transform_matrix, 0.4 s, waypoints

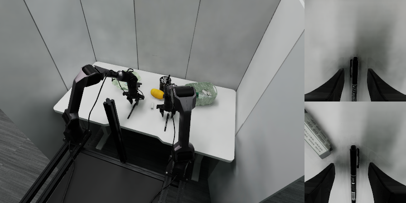R 306 -156 24, -3 0 -100, 11 -99 0, 49. L 336 84 32, 2 -1 -100, 2 -100 2, 33. Camera -412 -293 945, 64 21 -74, 32 -95 0
right matrix: 0.993 0.112 -0.028 0.306 0.112 -0.994 -0.004 -0.156 -0.028 0.001 -1.000 0.024; gripper: 0.049
left matrix: 0.999 0.024 0.021 0.336 0.025 -1.000 -0.015 0.084 0.021 0.015 -1.000 0.032; gripper: 0.033

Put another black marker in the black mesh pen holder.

right matrix: 0.995 0.105 -0.003 0.313 0.105 -0.994 0.004 -0.156 -0.003 -0.004 -1.000 0.029; gripper: 0.048
left matrix: 1.000 0.023 0.003 0.332 0.023 -1.000 -0.006 0.086 0.003 0.006 -1.000 0.029; gripper: 0.034
